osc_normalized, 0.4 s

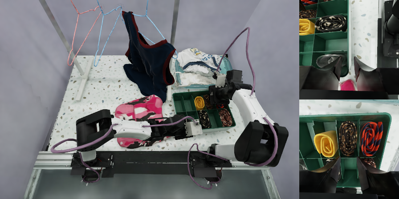R 289 -343 111, 43 4 -90, 9 -100 -1, 42. L 132 -185 90, 17 -85 -50, -98 -10 -17, 30. Camera -107 12 854, 48 0 -87, 0 -100 0

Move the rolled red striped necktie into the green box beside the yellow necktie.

[0.007, -0.136, 0.158, -0.002, -0.076, 0.014, 0.06, -0.017, 0.113, 0.308, 0.003, 0.002, 0.001, 0.31]
